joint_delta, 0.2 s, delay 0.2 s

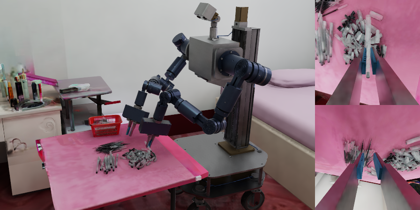R joints 139 -105 24 60 21 -75 33, 500 -59 74, 40 18 -90, -52 85 -6, 19. L joints -111 -98 146 -94 -6 96 33, 441 134 78, 25 -19 -95, -97 1 -25, 8. Camera 947 1678 908, -32 -88 -34, -94 34 0

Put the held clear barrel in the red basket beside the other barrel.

R492585430628554560227510 L474397526628540484474492
